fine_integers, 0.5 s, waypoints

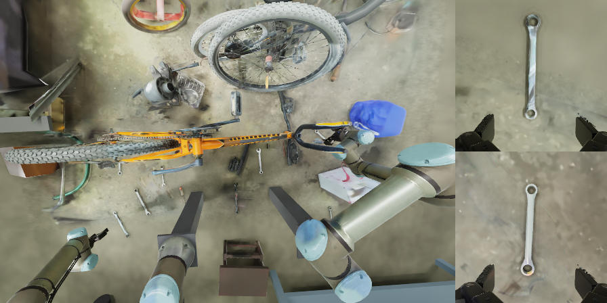R 434 -657 114, 0 0 -100, -73 68 0, 88. L -127 945 181, 0 0 -100, -35 94 0, 88. Camera 517 76 1243, -13 -2 -99, -6 -100 3
43363,-65729,11352,12522,-28802,18,8760,-12664,94494,18074,5539,-30910,-8,8759

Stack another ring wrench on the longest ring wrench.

43351,-65715,11348,12522,-28791,21,8760,-16903,93595,5756,5380,-30939,-33,8760
